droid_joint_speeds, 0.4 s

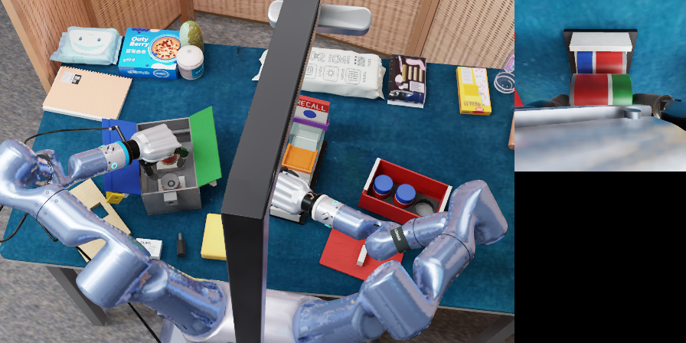R joints 52 -84 11 -104 -80 39 -73, 360 -22 108, 41 -6 -91, 15 99 0, 59, tips -23 66 137, -29 143 136, -29 83 76, -47 87 73, -63 88 64. L joints -39 -56 1 -85 115 53 -18, 366 274 128, -26 -23 -94, 67 -74 0, 52, tips 33 74 136, 38 144 134, 36 85 76, 53 87 71, 71 91 66. Camera -339 -48 1463, 48 7 -87, 15 -99 0

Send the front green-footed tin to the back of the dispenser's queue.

[0.15, 0.38, 0.14, -0.15, -0.02, -0.16, 0.47, 0.70, 0.000, 0.000, 0.000, 0.000, 0.000, 0.000, 0.000, 0.000, 0.000, 0.000, 0.000, 0.000, 0.000, 0.000, 0.000, 0.10, 0.13, -0.06, -0.25, 0.10, 0.12, 0.41, 0.16, 0.001, -0.027, 0.004, -0.001, 0.028, 0.001, 0.000, 0.000, 0.000, 0.000, 0.000, 0.000, 0.000, 0.000, 0.000]
